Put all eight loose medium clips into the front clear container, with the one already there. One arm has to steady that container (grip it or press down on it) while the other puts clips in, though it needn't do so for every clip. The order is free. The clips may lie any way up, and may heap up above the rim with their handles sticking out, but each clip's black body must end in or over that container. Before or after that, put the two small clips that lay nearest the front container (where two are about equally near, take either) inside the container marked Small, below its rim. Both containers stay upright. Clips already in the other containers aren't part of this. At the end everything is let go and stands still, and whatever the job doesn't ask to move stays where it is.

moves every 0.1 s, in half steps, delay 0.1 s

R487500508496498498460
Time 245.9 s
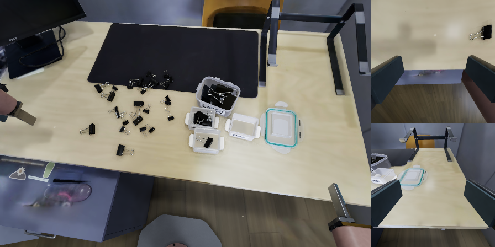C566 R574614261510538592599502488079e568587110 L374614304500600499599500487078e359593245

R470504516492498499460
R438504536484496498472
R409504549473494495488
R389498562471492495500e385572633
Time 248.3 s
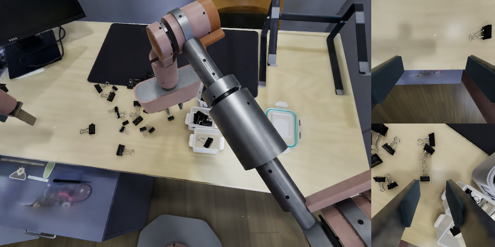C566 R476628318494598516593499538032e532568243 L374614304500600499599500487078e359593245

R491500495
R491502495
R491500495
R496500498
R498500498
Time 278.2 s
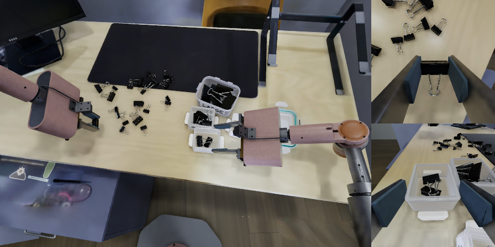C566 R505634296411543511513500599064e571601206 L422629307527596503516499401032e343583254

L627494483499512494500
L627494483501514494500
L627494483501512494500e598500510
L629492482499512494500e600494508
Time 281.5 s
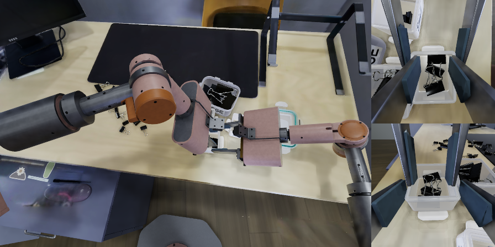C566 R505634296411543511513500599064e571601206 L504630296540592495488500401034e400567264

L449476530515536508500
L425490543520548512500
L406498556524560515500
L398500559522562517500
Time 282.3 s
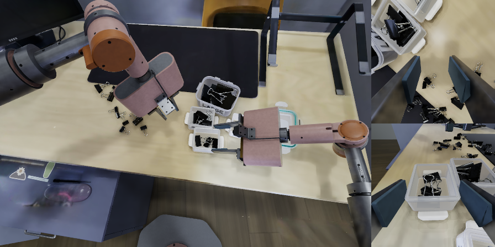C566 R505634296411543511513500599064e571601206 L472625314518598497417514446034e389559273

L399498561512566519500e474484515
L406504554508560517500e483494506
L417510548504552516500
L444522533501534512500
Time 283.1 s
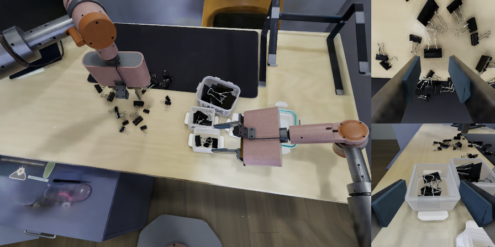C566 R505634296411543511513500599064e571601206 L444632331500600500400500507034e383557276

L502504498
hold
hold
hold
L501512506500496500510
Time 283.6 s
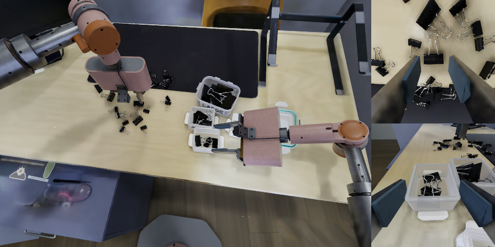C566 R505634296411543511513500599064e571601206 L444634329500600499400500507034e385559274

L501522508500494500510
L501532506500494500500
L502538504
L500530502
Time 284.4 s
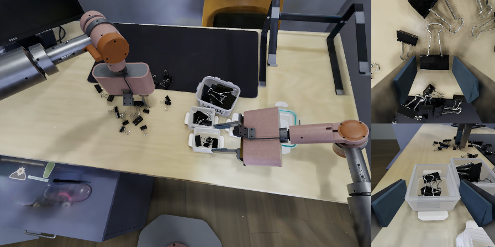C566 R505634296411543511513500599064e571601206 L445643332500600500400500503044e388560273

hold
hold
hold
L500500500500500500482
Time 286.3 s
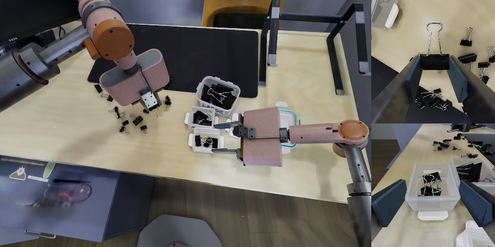C566 R505634296411543511513500599064e571601206 L464627319509600499416507446031e393564269

L591492435488432487500e528508482
L589492439486434488500
L590494441486436488500
L584496442485438490500
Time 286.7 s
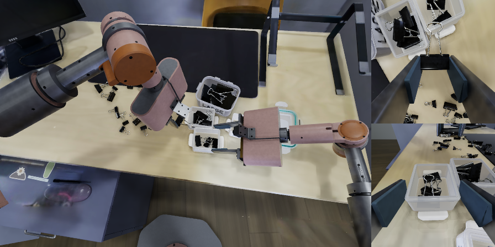C566 R505634296411543511513500599064e571601206 L482626306520598497458506409031e400567264

L561508456489456493500
L541522471493472495500
L520536485496486498500
L505546495
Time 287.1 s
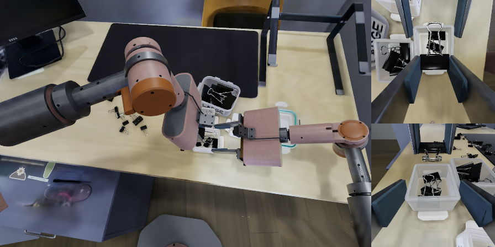C566 R505634296411543511513500599064e571601206 L495628297526596497488500401031e402565265

L500536500
L500524500
L498512500
L498504500
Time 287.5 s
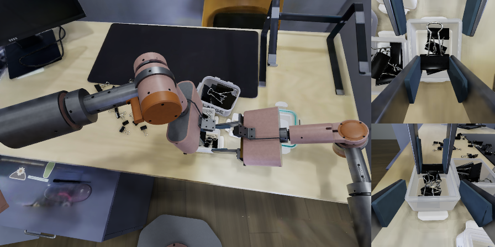C566 R505634296411543511513500599064e571601206 L496634297526597497489500401031e402565265

hold
hold
hold
L502500500500500500514
hold
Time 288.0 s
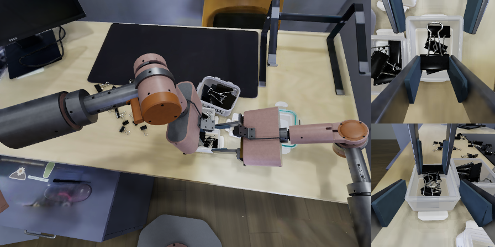C566 R505634296411543511513500599064e571601206 L495635297526597497489500401034e402565265

L500500500500500500496
hold
hold
hold
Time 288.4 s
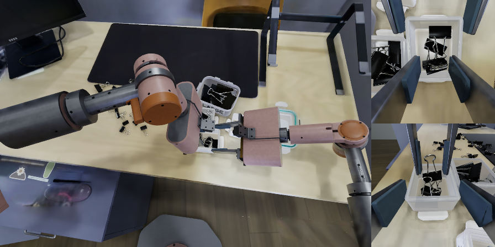C566 R505634296411543511513500599064e571601206 L495635297526597497489500401034e402565265

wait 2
L500484500
L500470500
L498460502
L495454507500496500500
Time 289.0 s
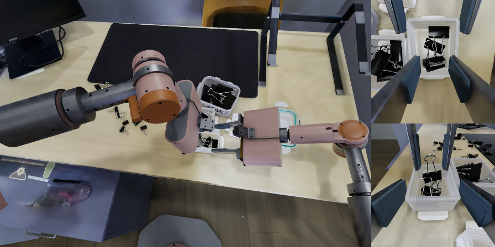C566 R504634296411543511513500599064e571601206 L495632297525597497489499401034e401564265

L476464535500480502500e494502501
L459478561500468504500e488506501
L442488588500454504500
L430496601500444504500
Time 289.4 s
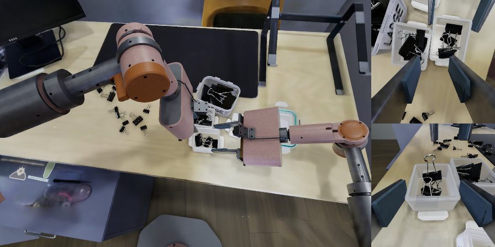C566 R504634296411543511513500599064e571601206 L490625305524597501507499400034e400563267

L422498608500442502500
L424500606500444502500
L424500608502442500500
L424500608502442500500
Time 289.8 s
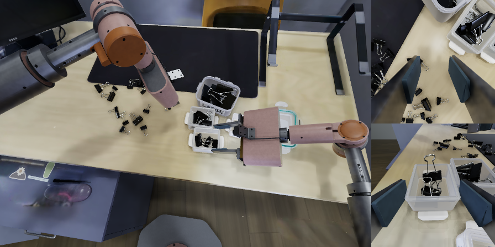C566 R504634296411543511513500599064e571601206 L474625327520597510548499412034e394561270

L428502601504446498500
L431506595503450496500
L452518566502466498500e488472518
L473528540502480500500e493478513
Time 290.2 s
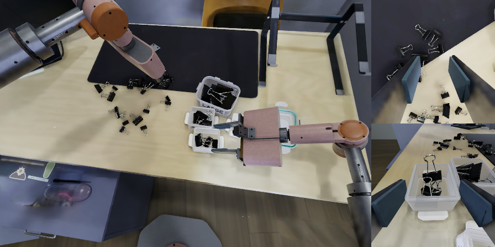C566 R504634296411543511513500599064e571601206 L460627348516597519578499437034e392557273

L486530518502492500500
L494532503
L498518500
L498508500
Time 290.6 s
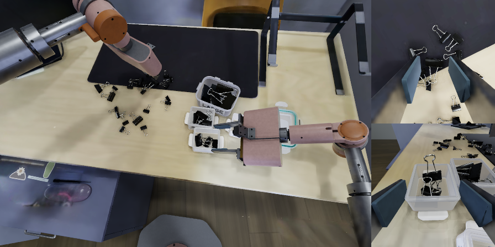C566 R504634296411543511513500599064e571601206 L457632352515597521582500443034e391555274

L502500500
hold
hold
hold
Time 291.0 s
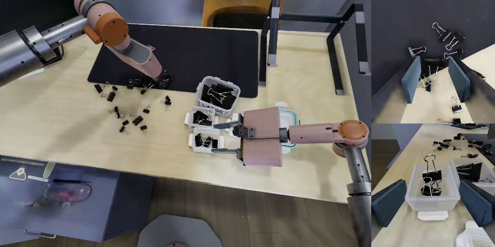C566 R504634296411543511513500599064e571601206 L457633352515597521582499443034e391555274

L500510498500508500510
L500518496500514500510
L498530498500512500500
L498540498498510500500
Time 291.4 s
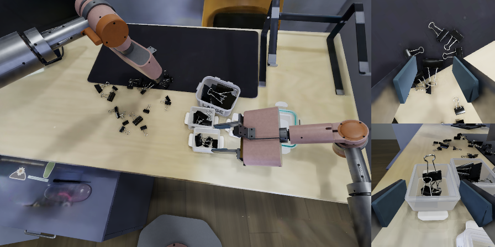C566 R504634296411543511513500599064e571601206 L457635351517596521578500437044e391556274

L498532498
L500522498
L502510500
hold
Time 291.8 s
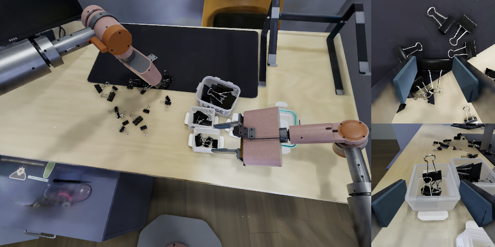C566 R504634296411543511513500599064e571601206 L456641351517597519576500435044e393556273

hold
hold
hold
L500500500502500500482
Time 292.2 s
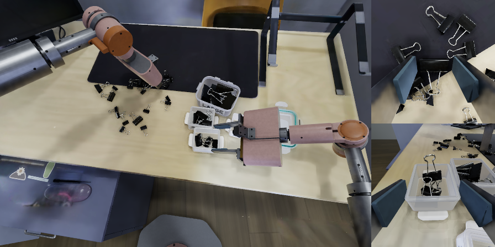C566 R504634296411543511513500599064e571601206 L457641351517597519576499435044e394556273

L500500500500500500482
L500500500500500500494
L500500498500500500495
L498500500500500500495
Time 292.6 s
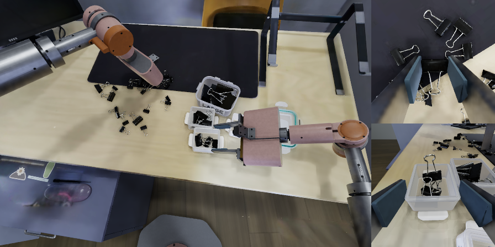C566 R504634296411543511513500599064e571601206 L457641351517597519575499434031e394556273

L500500500500500500495
L500486500500500500505
L500470500
L508450487498490498500
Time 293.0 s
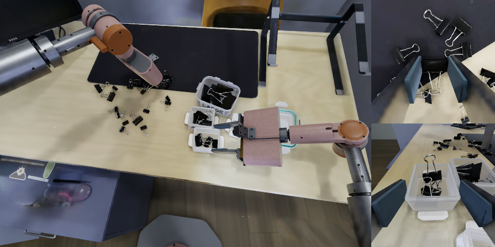C566 R504634296411543511513500599064e571601206 L457640351517597519575499434031e393556273

L515438472495480495500
L532446446488464487500
L545462422482448484500
L551478407480440482500
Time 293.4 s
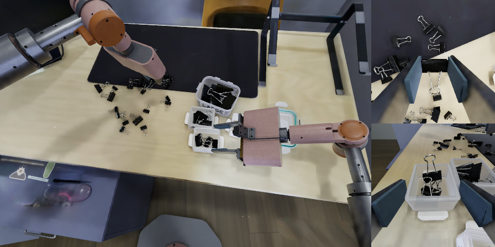C566 R504634296411543511513500599064e571601206 L462628342519597516589490455031e389560273

L557484402478434483500e497544474
L558488398476434483500e503538473
L556486399476436485500
L557486404474436485500
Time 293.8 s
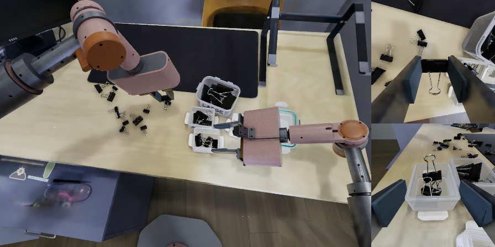C566 R504634296411543511513500599064e571601206 L472625323524596511596475509031e390568267

L561488408472434485500
L561492424470434485500e529516474
L563492436470436487500e526504485
L563494452471436491500
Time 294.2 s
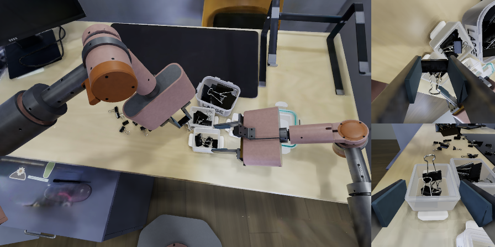C566 R504634296411543511513500599064e571601206 L485623305530595504574474562031e396575259

L566494464469434492500
L563502472469438492500e510460529
L560504481471440493500
L545514487475454497500
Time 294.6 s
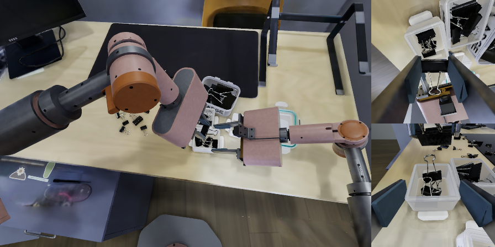C566 R504634296411543511513500599064e571601206 L499622297536593497532490594031e400570261

L531522490482470498500
L515536494492484499500
L504546498
L500536500
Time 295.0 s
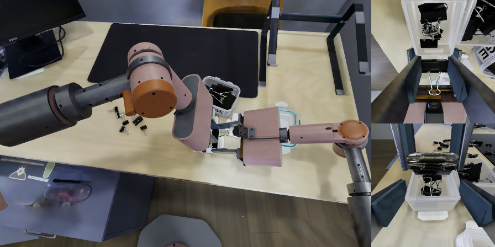C566 R504634296411543511513500599064e571601206 L505628296539592495512500599031e402565265

L500524498
L500512500
hold
hold
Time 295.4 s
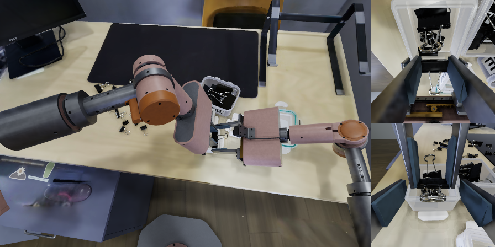C566 R504634296411543511513500599064e571601206 L505632296538592496511500599031e402566264

hold
hold
L500500498500498500514
hold
L500500500500500500495
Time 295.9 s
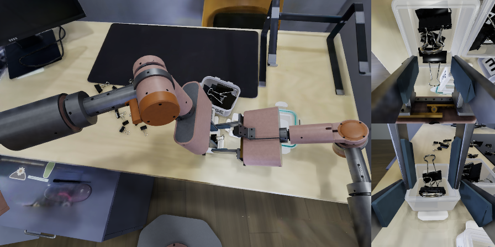C566 R504634296411543511513500599064e571601206 L505632296538592496511500599042e402566264

L500500500498500500490
hold
hold
hold
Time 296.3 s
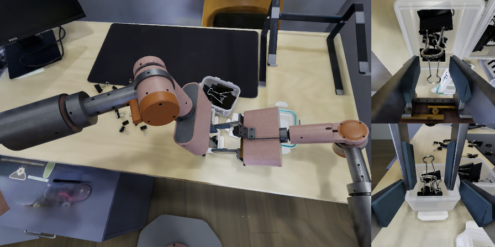C566 R504634296411543511513500599064e571601206 L504633295538592495511501599036e402566264

hold
L500484500
L500470500
L496458502502504500500
L493454505504508500500
L476466515512524501500e490506501
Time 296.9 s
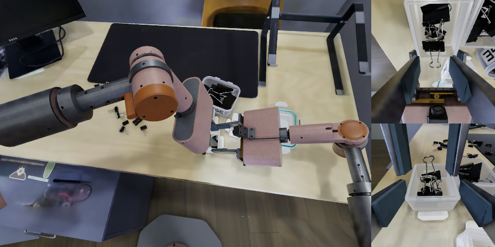C566 R504634296411543511513500599064e571601206 L504626295538592495513500599036e401565265

L458480523518542500500e478512503
L443492529520554500500
L430500535524564501500
L424502539526568501500
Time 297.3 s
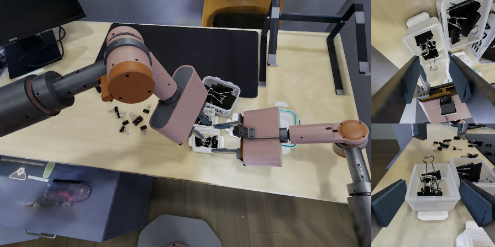C566 R504634296411543511513500599064e571601206 L495623300537593495548486587036e395565268

L424502539526568501500e451508510
L424502539526568501500e454514504
L428502537524568499500
L426502537524568499500
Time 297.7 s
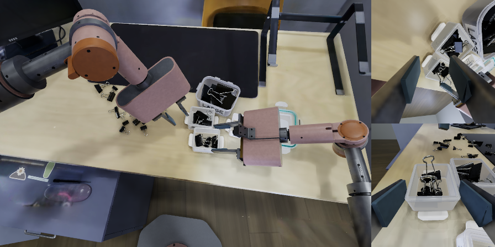C566 R504634296411543511513500599064e571601206 L480623308534594495585471544036e384565271

L424502539524568499500e453500508
L424502539524568499500e458506501
L426502537522568499500
L426502537522568501500
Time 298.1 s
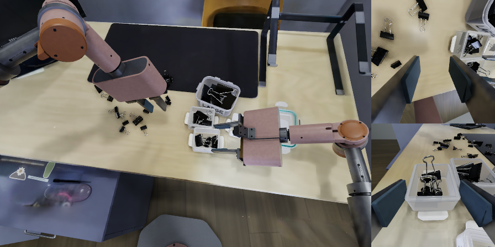C566 R504634296411543511513500599064e571601206 L464623316532594495593467486036e374564273

L424502539522568501500e460496503
L424502539522568499500e466502498
L428502537522568499500
L426502537522568499500
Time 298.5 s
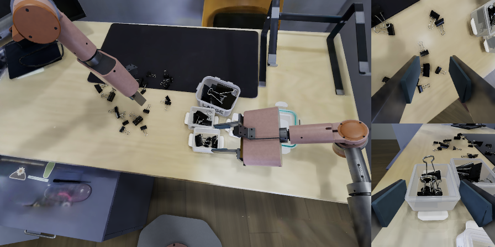C566 R504634296411543511513500599064e571601206 L449624323530595495570475433036e365562274

L424502539520568500500
L424500539520570500500e470490502
L424502537520570502500e474494499
L432508534518562500500
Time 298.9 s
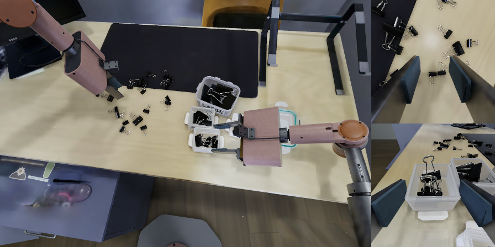C566 R504634296411543511513500599064e571601206 L434624332528596495522489403036e357559276

L436512534516558500500
L455524524510538501500
L473532513504520500500
L489536505502510500500
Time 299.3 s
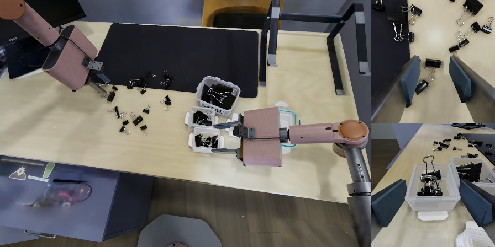C566 R504634296411543511513500599064e571601206 L422627338526597496485500401036e353557276

L496536500e513524490
L500520498e511518491
L502506498
hold
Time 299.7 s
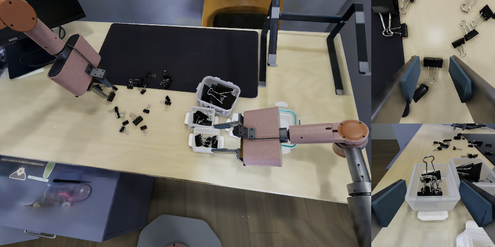C566 R504634296411543511513500599064e571601206 L421634337525597495482500402036e354560274

hold
hold
L502510500500506500507
L506522499500512500507
L506532499500510500500
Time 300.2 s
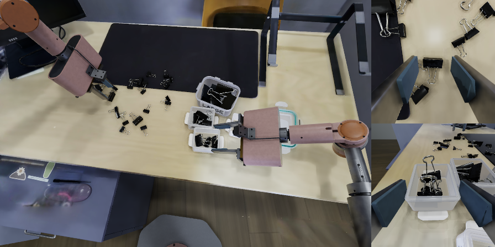C566 R504634296411543511513500599064e571601206 L421635337525597494479500402041e355560274

L504536500
L500528500
L500520498
L500510500
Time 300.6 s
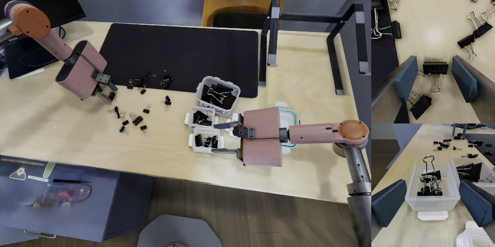C566 R504634296411543511513500599064e571601206 L422640338525597494476500403042e357561274

hold
hold
hold
hold
L500500500500502500484
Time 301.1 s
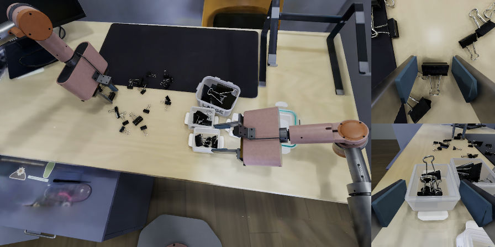C566 R504634296411543511513500599064e571601206 L422641338525597494476500403042e358562274

L500500500500502500484
L500500500500500500494
L500500498500500500495
L500500500500500500495
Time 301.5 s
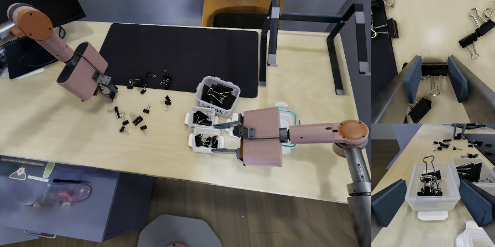C566 R504634296411543511513500599064e571601206 L422641338525597494476500403031e358561274

L500486500500500500505
L500472500
L511452493
L525434487
L555446473500498500500
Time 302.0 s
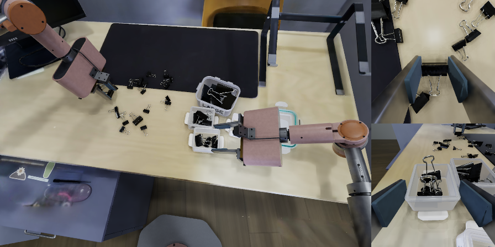C566 R504634296411543511513500599064e571601206 L423635336525597493476499403031e357561275

L580462460
L600476446500498498500e547528488
L609486438500496498500e560536483
L615490436500496498500
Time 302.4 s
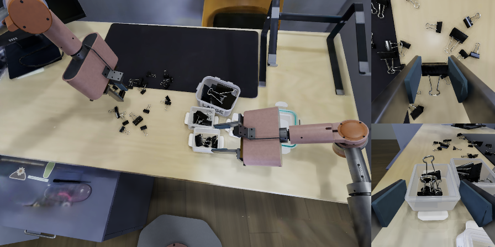C566 R504634296411543511513500599064e571601206 L440627328525597494480499402031e364562274

L615488436502496498500
L613486436
L613486436500498498500
L613488436500496498500e586512478
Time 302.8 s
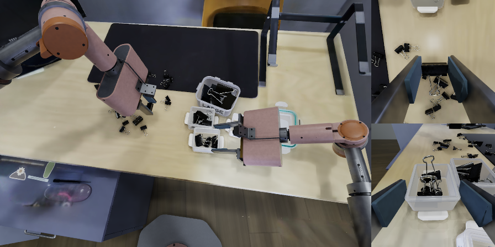C566 R504634296411543511513500599064e571601206 L463624315527596496484500401031e378565271

L615488436500496498500e589508473
L611488438
L608490441500498498500
L581504454
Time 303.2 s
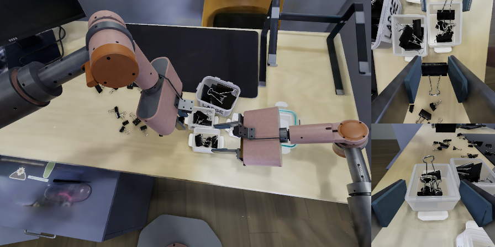C566 R504634296411543511513500599064e571601206 L486622303528596496487500401031e394566267

L556518467500498498500
L526534485
L505546495
L500538498
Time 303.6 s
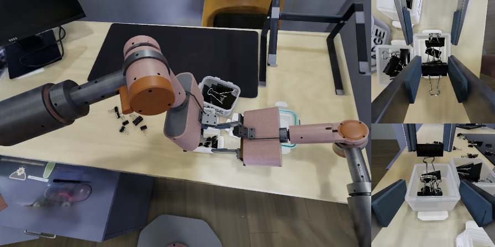C566 R504634296411543511513500599064e571601206 L498626297530595496489500401031e402565265

L496528498
L490520499
L488514499
L492508501
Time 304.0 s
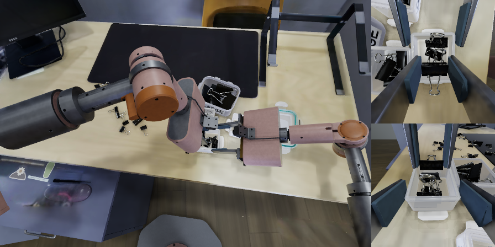C566 R504634296411543511513500599064e571601206 L497631297529596496489499401031e402566264

L502498500
hold
L500500500500500500514
hold
